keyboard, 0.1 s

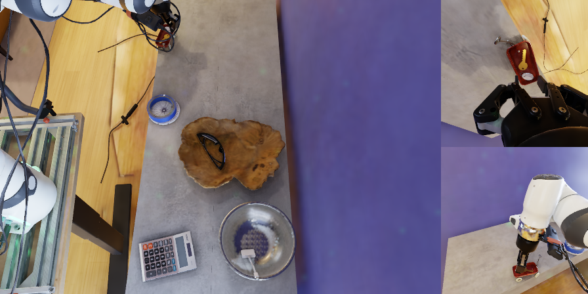R -195 878 938, 6 98 20, -80 -7 60, 47. Camera 937, 0 89 45, 100 0 0

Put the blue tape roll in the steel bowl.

> d1 r12 s9 e1
